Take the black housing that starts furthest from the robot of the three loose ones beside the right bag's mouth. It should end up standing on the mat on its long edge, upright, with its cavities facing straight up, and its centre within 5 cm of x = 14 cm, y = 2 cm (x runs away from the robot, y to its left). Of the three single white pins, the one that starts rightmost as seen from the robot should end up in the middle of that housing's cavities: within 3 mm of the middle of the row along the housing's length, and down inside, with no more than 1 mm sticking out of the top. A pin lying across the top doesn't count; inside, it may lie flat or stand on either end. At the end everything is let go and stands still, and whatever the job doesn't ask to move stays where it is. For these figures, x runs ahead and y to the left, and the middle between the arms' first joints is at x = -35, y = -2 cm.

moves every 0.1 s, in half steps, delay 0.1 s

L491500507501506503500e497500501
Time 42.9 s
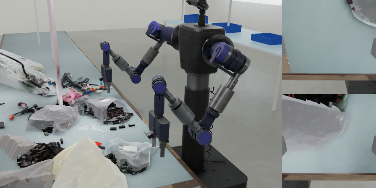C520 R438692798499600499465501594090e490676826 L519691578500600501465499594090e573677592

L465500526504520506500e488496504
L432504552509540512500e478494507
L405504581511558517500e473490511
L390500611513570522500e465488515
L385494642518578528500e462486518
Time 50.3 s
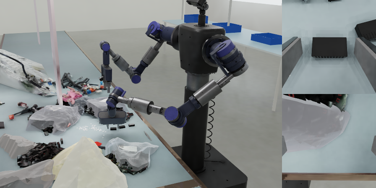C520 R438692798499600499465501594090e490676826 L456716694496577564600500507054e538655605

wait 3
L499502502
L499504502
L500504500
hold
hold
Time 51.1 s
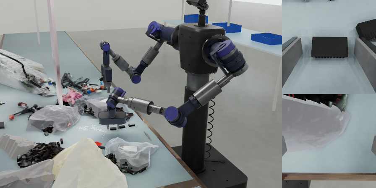C520 R438692798499600499465501594090e490676826 L456716694496577564600500507054e538655606

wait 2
L500502500501502498495
L500500500500502500495
L500498500500500500493
L501502498500500500495
L500500500500500500493
L500500500501500498495
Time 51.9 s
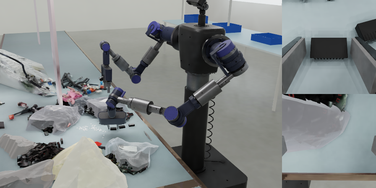C520 R438692798499600499465501594090e490676826 L456717695496576564600500506044e538655606

L500500500500500500493
L500500500500500500495
L500500500500500500493
L500500500500500500495
L500500500500500500495
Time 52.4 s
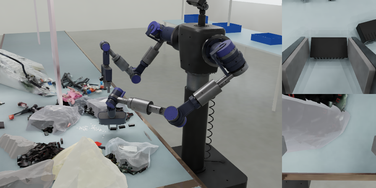C520 R438692798499600499465501594090e490676826 L456717695496576565600500506039e538655606

L500500500500500500507
hold
hold
hold
L500490500
L500482500
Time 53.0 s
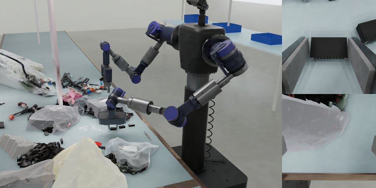C520 R438692798499600499465501594090e490676826 L456716695496576565600500506039e537654607

L501478498489512500500
L504476495477524500500
L503478492473526503500
L503486491473526503500
L505490487473526503500
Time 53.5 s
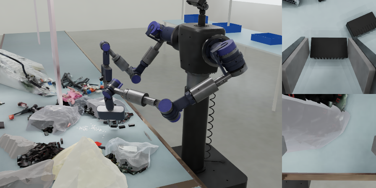C520 R438692798499600499465501594090e490676826 L457712693505586551599500490039e530646611

L507488488473526505500
L507492486474526508500
L508496484474526508500
L509498482475526510500
L509498482475526510500
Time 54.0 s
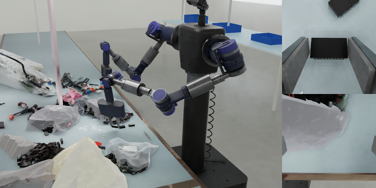C520 R438692798499600499465501594090e490676826 L460711689510596526594500465039e523637619

L511500481475526510500
L511498481476528513500
L510500478478528515500e495490490
L510500478478526515500e497492486
L508500477477526517500
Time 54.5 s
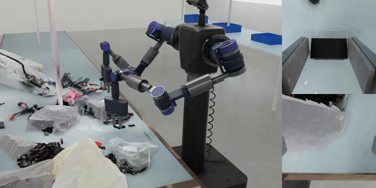C520 R438692798499600499465501594090e490676826 L463711685501600502581500442039e522635620

L509500480479526518500
L510504478481526519500
L510506478482526519500
L509506480482526519500
L509506482482526519500
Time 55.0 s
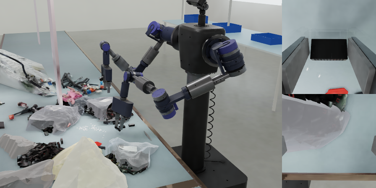C520 R438692798499600499465501594090e490676826 L465711680481597486564501423039e523636615

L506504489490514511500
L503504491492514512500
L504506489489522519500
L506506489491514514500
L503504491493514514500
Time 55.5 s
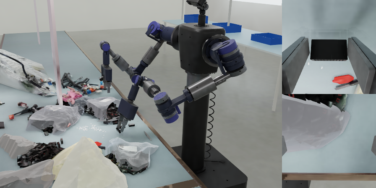C520 R438692798499600499465501594090e490676826 L467712676464591480549500413039e525638610

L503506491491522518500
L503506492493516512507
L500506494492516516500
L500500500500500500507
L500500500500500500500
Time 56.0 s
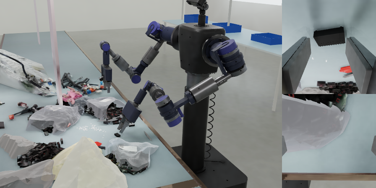C520 R438692798499600499465501594090e490676826 L468713674451585480537500407035e527640605

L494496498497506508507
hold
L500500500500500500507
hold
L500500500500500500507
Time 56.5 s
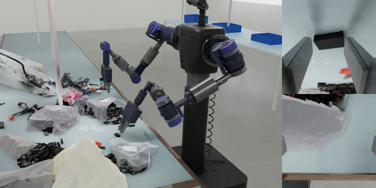C520 R438692798499600499465501594090e490676826 L468713675449584481535500406032e527640605

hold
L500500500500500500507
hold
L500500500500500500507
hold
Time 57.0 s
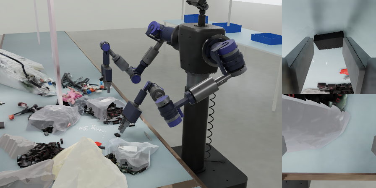C520 R438692798499600499465501594090e490676826 L468713675449584481535500406029e527640605

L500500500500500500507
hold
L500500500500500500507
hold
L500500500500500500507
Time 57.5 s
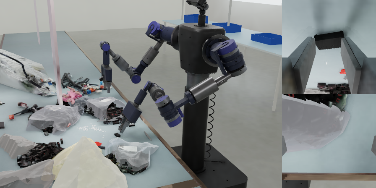C520 R438692798499600499465501594090e490676826 L468713675449584481535500406026e527640605

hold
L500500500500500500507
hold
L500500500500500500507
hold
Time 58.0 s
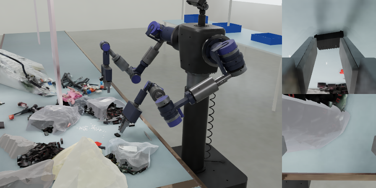C520 R438692798499600499465501594090e490676826 L468713675449584481535500406022e527640605

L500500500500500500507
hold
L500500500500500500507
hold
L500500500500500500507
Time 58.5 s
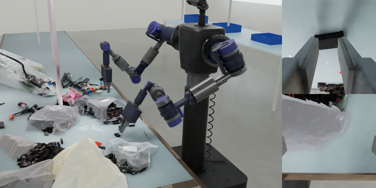C520 R438692798499600499465501594090e490676826 L468713675449584481535500406019e527640605

hold
L500500500500500500507
hold
L500500500500500500507
hold
